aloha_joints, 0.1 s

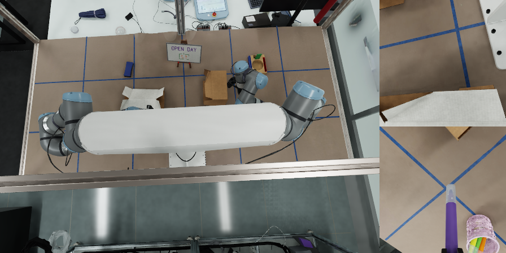R joints 43 -75 136 -146 128 -5, 256 -398 263, -41 -23 -88, 67 -73 -12, 15. L joints -9 -90 -136 -103 -85 17, 228 216 185, 20 -22 -96, -96 17 -23, 40. Camera -189 -24 1645, 22 0 -98, -6 -100 -1
[-0.156, -1.579, -2.377, -1.798, -1.488, 0.291, 0.46, 0.742, -1.314, 2.372, -2.542, 2.229, -0.090, 0.18]

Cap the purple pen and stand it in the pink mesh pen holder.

[0.065, -1.329, -2.395, -1.966, -1.311, 0.107, 0.45, 0.668, -1.481, 2.398, -2.668, 2.141, -0.079, 0.00]
